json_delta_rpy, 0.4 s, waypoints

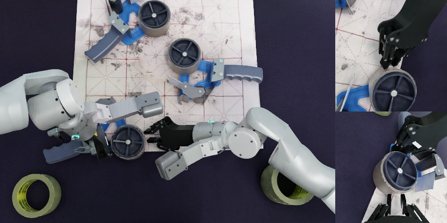R 269 55 32, 8 79 -60, 81 30 50, 16. L 236 156 41, -20 -17 -97, -91 -33 25, 15. Camera 165 2 828, 20 2 -98, 1 -100 -1

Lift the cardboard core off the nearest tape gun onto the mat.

{"right": {"position": {"x": -2.1, "y": 8.8, "z": 0.0}, "rotation": {"roll": 0.1, "pitch": -0.1, "yaw": 0.0}, "grip": 0.21}, "left": {"position": {"x": 4.1, "y": -7.6, "z": -0.4}, "rotation": {"roll": 0.1, "pitch": -0.1, "yaw": 0.0}}}
